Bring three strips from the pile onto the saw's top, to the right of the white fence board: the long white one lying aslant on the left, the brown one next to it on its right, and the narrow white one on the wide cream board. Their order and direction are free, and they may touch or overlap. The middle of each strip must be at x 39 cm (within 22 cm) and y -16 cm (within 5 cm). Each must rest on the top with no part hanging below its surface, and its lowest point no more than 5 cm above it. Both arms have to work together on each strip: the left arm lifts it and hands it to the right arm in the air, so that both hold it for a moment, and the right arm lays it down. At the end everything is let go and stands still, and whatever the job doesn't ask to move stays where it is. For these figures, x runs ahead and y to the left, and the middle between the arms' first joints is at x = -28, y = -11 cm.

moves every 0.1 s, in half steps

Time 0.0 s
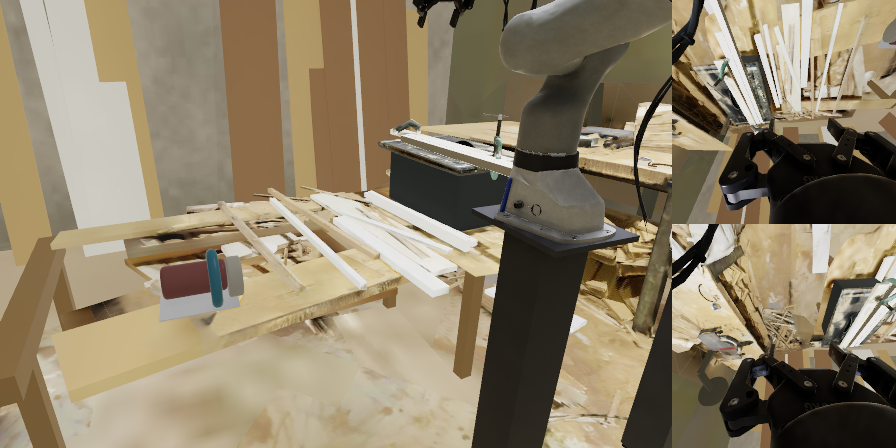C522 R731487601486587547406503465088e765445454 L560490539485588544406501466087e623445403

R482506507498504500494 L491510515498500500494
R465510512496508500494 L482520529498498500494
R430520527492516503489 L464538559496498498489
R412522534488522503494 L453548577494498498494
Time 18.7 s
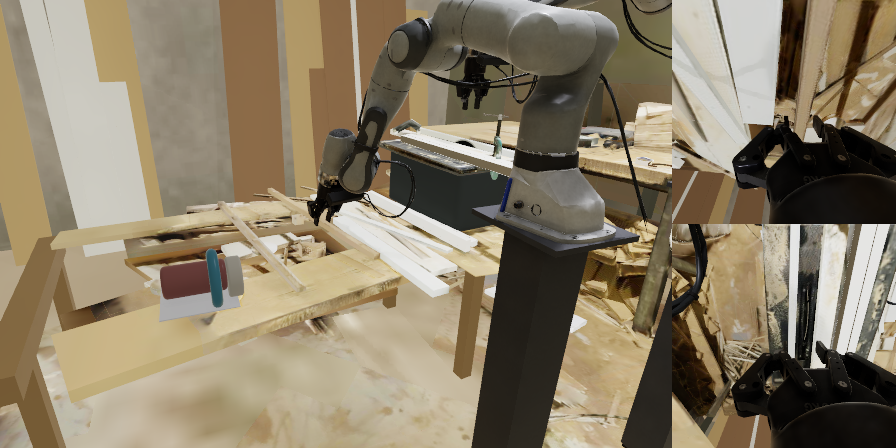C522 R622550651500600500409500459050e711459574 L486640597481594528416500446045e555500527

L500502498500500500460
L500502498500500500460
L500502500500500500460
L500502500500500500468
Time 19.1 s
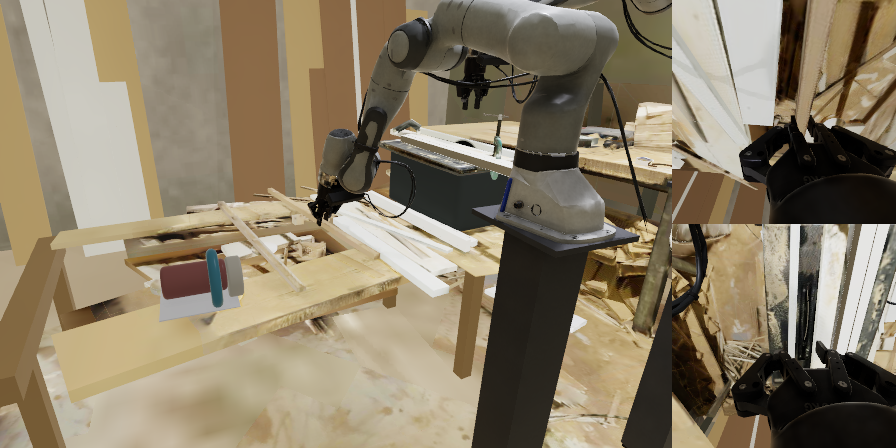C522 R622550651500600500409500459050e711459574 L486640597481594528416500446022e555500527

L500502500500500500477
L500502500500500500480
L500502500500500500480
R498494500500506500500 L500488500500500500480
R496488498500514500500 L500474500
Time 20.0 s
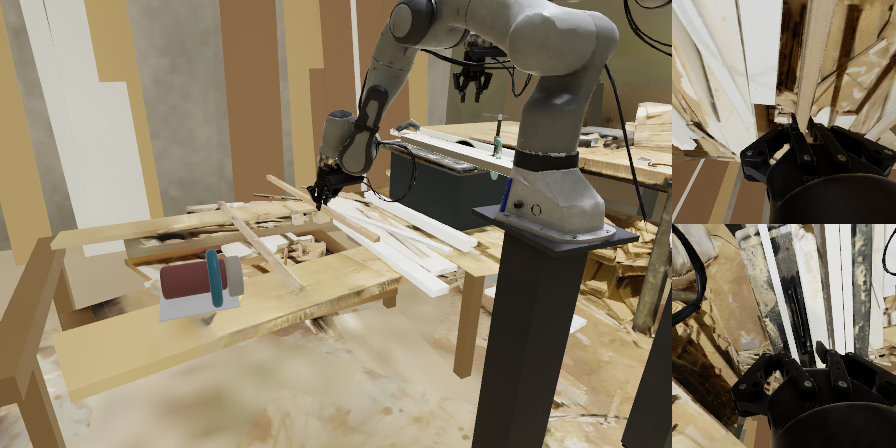C522 R619544649500600500401500484050e710456572 L486626597481594529416500446020e555486527

R489460489500544498500 L524372496500508498490
R487460487500546498500 L532370496500512500490
R487460489500546498500 L544374497498518500490
R489460491502544500500 L556378502498522500490
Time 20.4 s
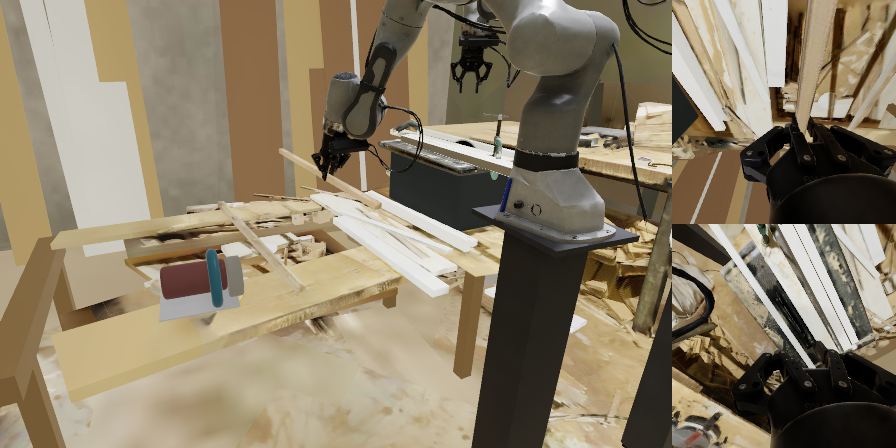C522 R617536647500600500402500517050e707455569 L491600598484594531412500453020e561463522

R489458489500544500500 L565382506498526500490
R487460489500546500500 L571386505500528500490
R489464491500542498500 L574390505500530500490
R489468491502536498500 L575390507500530500490
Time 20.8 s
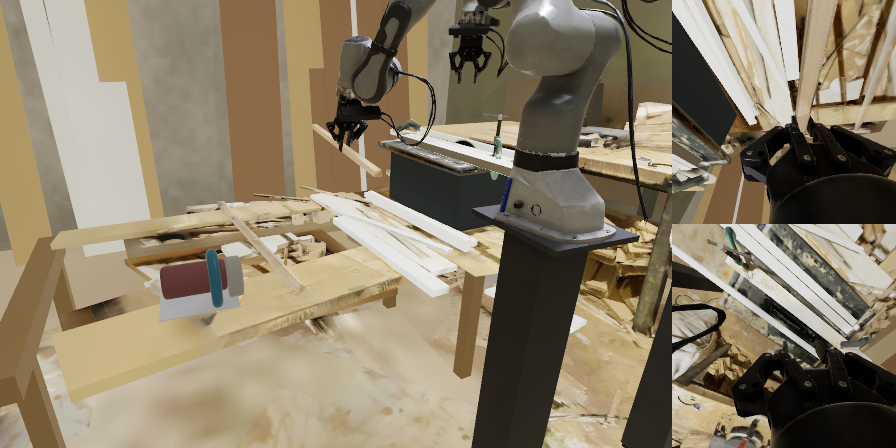C522 R614527644500600500414500551050e705454566 L507573600491594533403500475020e571442512

R493474492500528500500 L579392511500532500490
R496478496500524500500 L585398512500534498490
R500486498500518500500 L593408514500534498490
R496490498502512500500 L599414514500536500490
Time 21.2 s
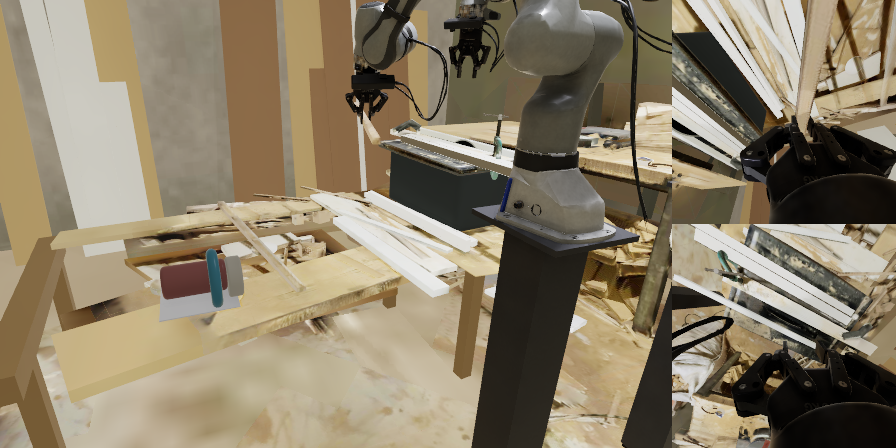C522 R612523643500600500423500563050e703453565 L526552604500594534400500500020e581430501

R498496498500506500500 L609426517500536502490
L615436518500536500490
L618450520500538500490
L620456522500540500490
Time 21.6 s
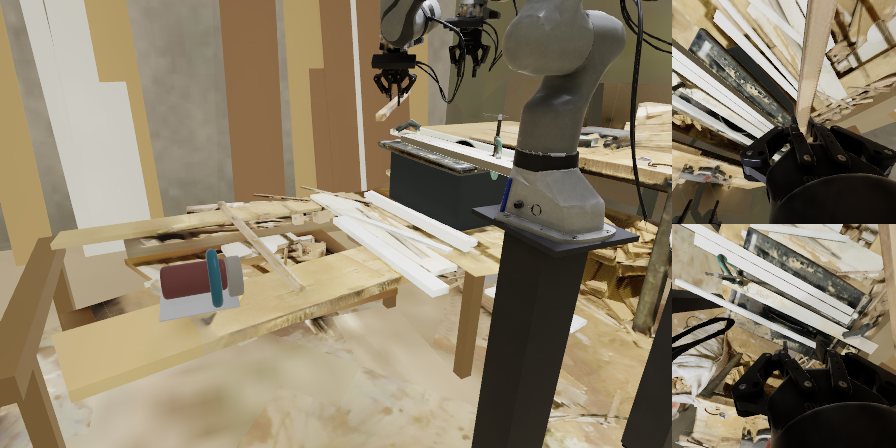C522 R612522643500600499424500565050e703453565 L550540609510594533404500529020e589425494

L624468522500538500490
L626476524500538500490
L614484523500534500490
L602486521500530500490
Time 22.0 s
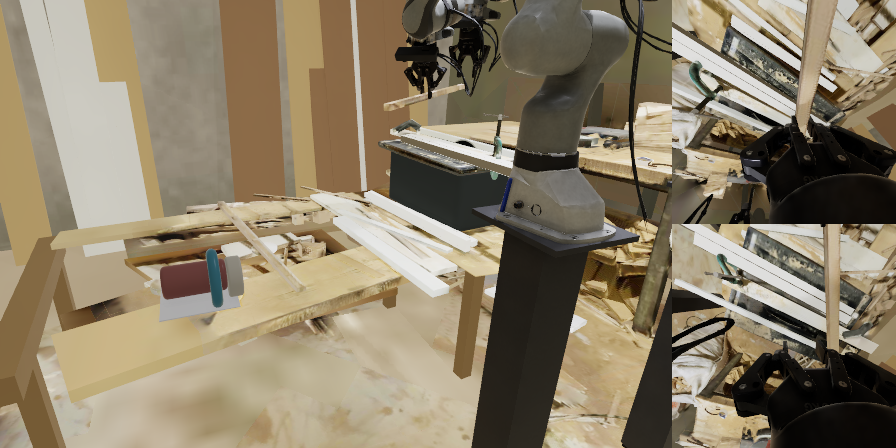C522 R612522643500600500424500565050e703453565 L576536613518594529415500553020e593423493

L579488517500524500490
L569490515500520500490
L545494511500516500490
L533494510500510500490
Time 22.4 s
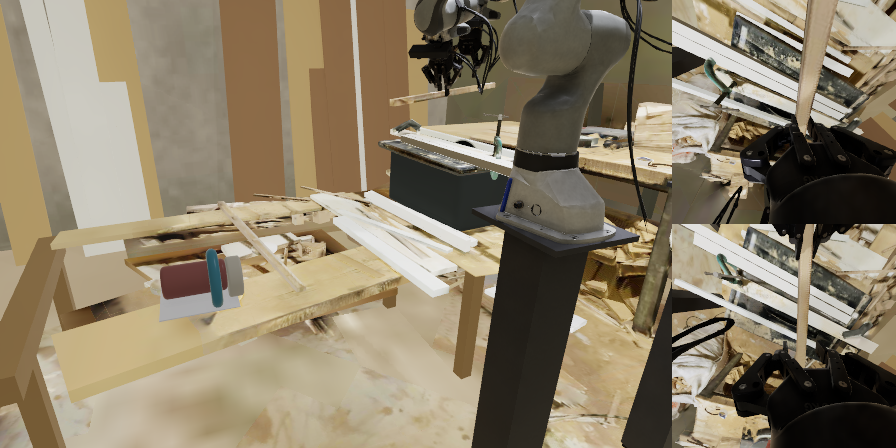C522 R612522643500600500424500565050e703453565 L588534616522594526423500564020e595424494

L514496505
L506498502
hold
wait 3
R498516498
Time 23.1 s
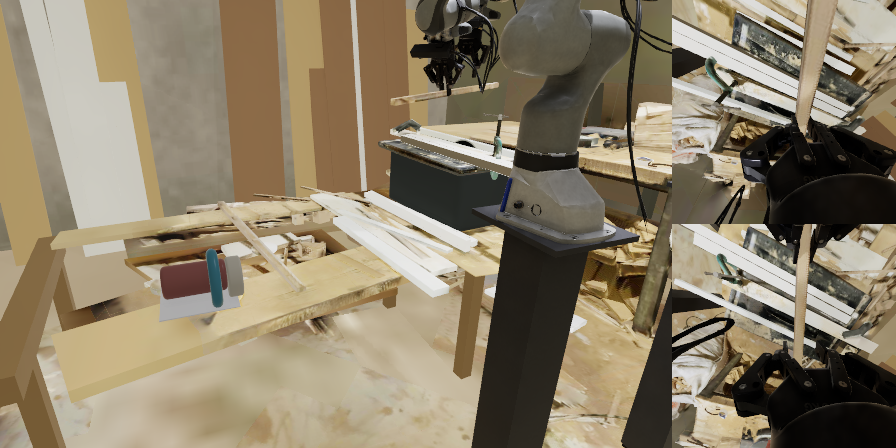C522 R612522643500600500424500565050e703454565 L590534616522594526424500565020e596424494

R494534496
R485554489
R479562483
R479542479
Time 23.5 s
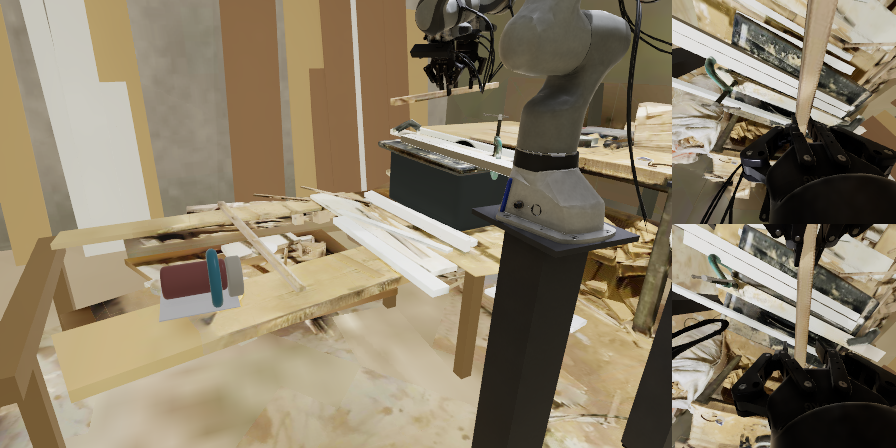C522 R609533640500600499424500565050e702455565 L590534617522594526424500565020e596424494

R481522481
R491502491
hold
R504502502
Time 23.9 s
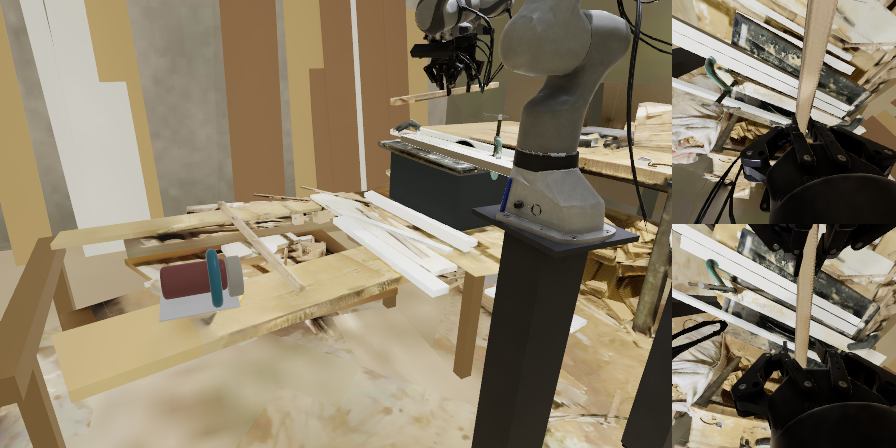C522 R607534638500600499424500565050e701455564 L590534617522594526424500565020e596424494

hold
hold
hold
hold
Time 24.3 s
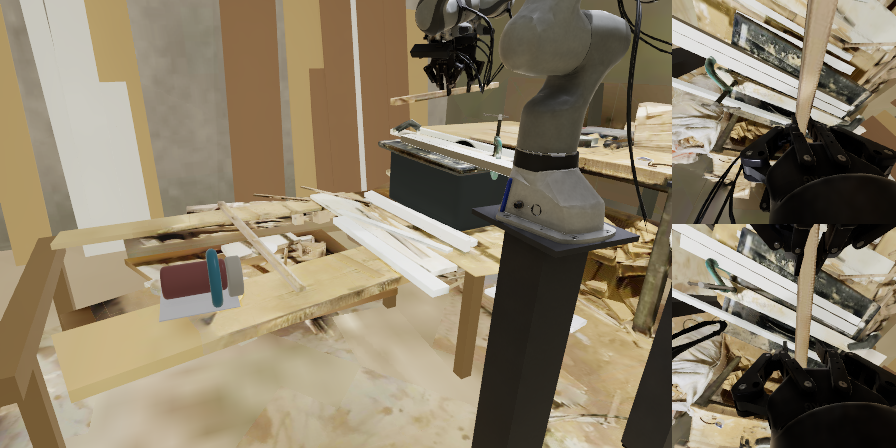C522 R607534638500600500424500565050e701455564 L590534617522594526424500565020e596424494

R500502500500500500460
R500502500500500500460
R500502500500500500460
R500500500500500500463
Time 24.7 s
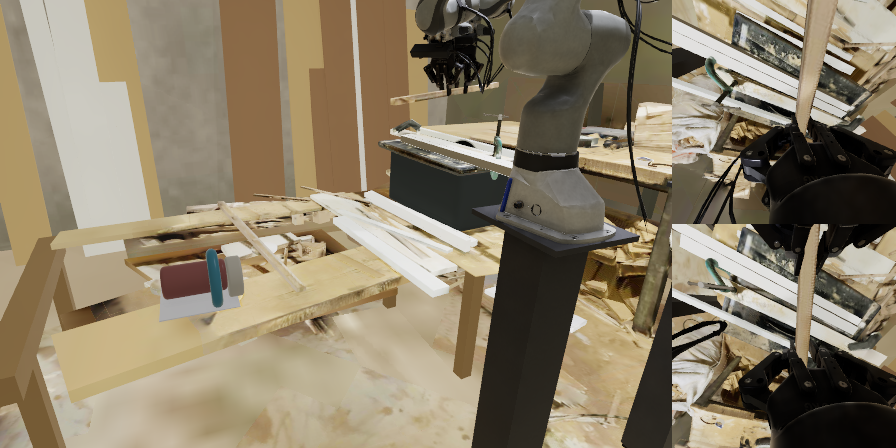C522 R608535638500600500424500565024e701455564 L590534617522594526424500565020e596424494

R500500500500500500473
R498500500502500500481
R500500500502500500481
R500500500500500500481
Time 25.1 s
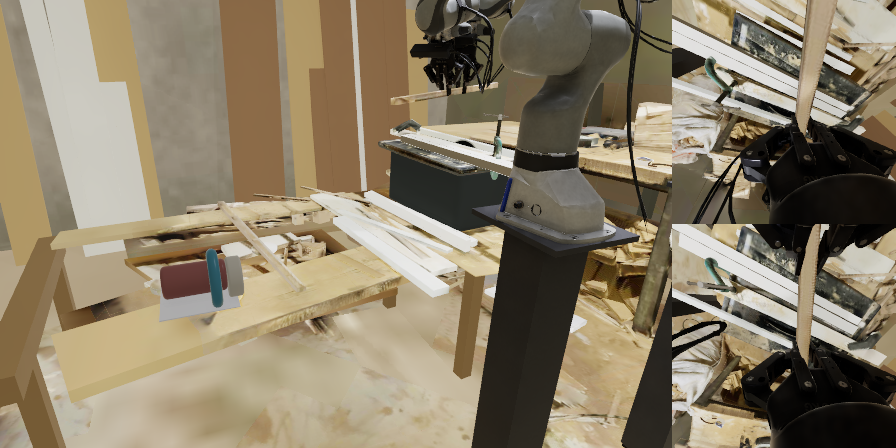C522 R608535638500600500424500565020e701455564 L590534617522594526424500565020e596424494

L500498500
L500498500500502500525
L500498500500502500525
L500498500500500500525
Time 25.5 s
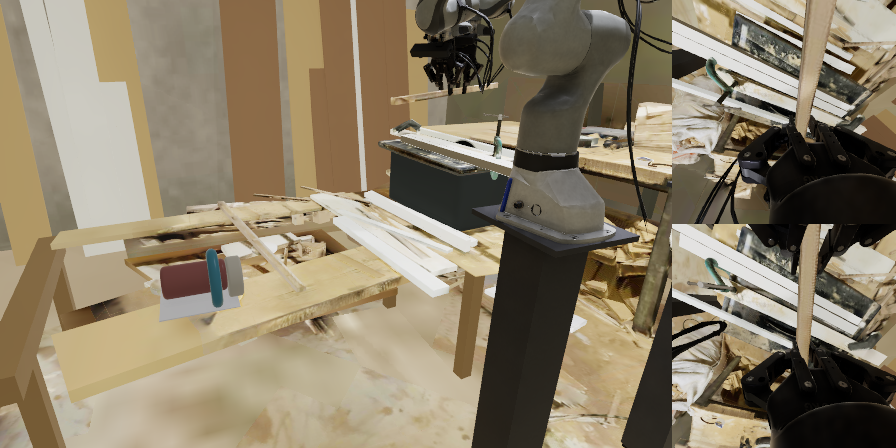C522 R608535638500600500424500565020e701455564 L590534616522594526424500565033e596424493

L498498500500498500516
L491482493500500500508
L483468483
L461450462498494498500
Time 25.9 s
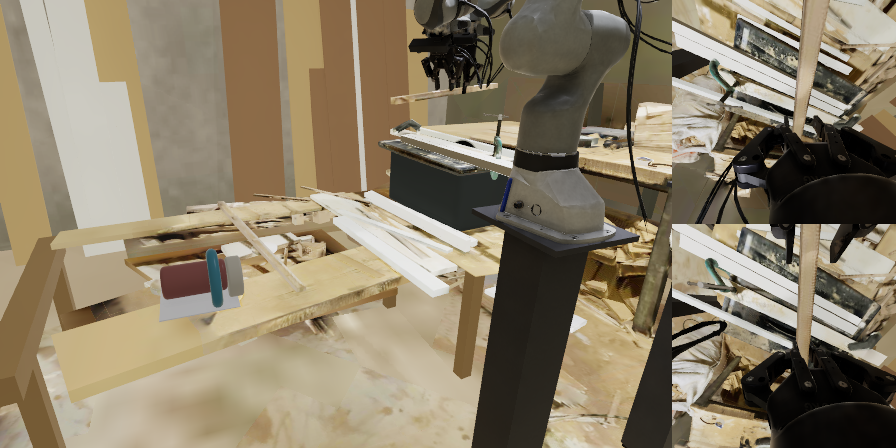C522 R607535638500600500424500565020e701455564 L587529614522594526423500564045e596422490

L444446448498486498500
R506500504500492500490 L422478445494472500500
R513500507500484500490 L414514450490460501500
R525500514500474500490 L409542458490456501500
